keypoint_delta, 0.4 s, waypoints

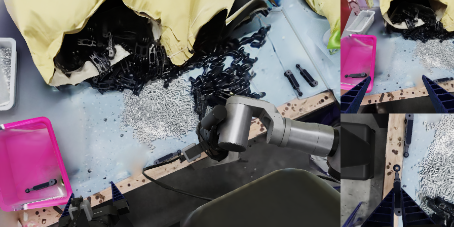R 103 1028 104, -23 96 -14, -51 0 86, 14. L -202 872 -29, -24 57 78, 96 1 29, 103. Camera 1095, 0 98 20, 100 0 0

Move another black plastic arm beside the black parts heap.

R489506495499501511511501485
